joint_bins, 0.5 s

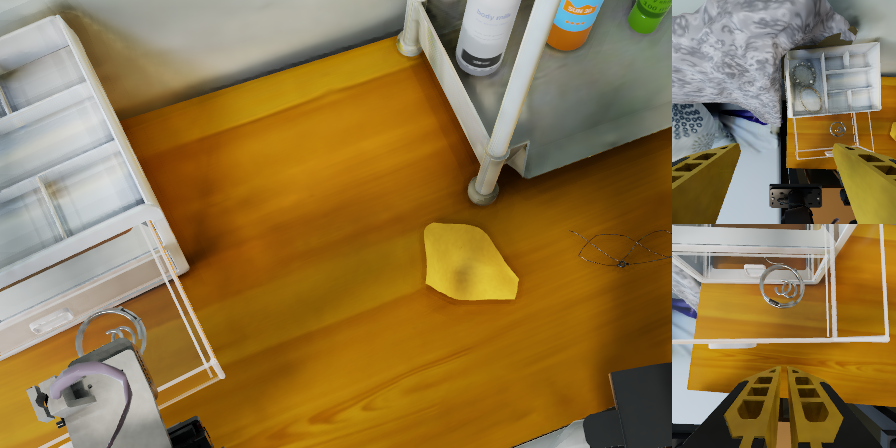R joints 73 102 76 -56 28 67, 176 87 105, 47 -1 -88, 7 -100 5, 5. L joints 12 78 99 -83 7 10, 282 268 310, 47 -2 -88, -1 -100 2, 94. Camera 68 1 743, 32 -14 -94, -39 -92 0

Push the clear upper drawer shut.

128 128 129 127 128 128 10 128 128 128 128 128 128 255
